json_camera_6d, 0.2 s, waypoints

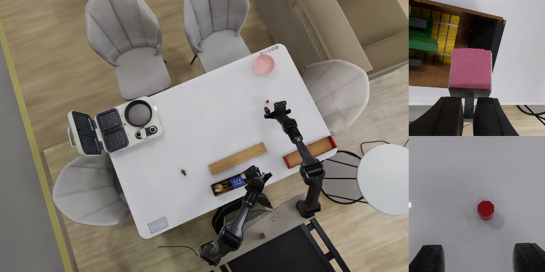R 394 -165 1472, -20 -53 83, 97 -24 8, 43. L 291 237 1353, 25 0 97, 83 -52 -22, 5. Camera 1497, -1 -15 -99
{"right": {"position": [0.394, -0.165, 1.472], "rotation": [-0.155, -0.815, -0.558, 0.968, -0.238, 0.078], "gripper": 0.043}, "left": {"position": [0.291, 0.237, 1.353], "rotation": [-0.505, -0.853, 0.132, 0.825, -0.522, -0.217], "gripper": 0.005}}

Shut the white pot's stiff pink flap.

{"right": {"position": [0.398, -0.175, 1.459], "rotation": [-0.188, -0.771, -0.609, 0.964, -0.263, 0.035], "gripper": 0.045}, "left": {"position": [0.285, 0.226, 1.357], "rotation": [-0.504, -0.861, 0.072, 0.835, -0.507, -0.216], "gripper": 0.000}}
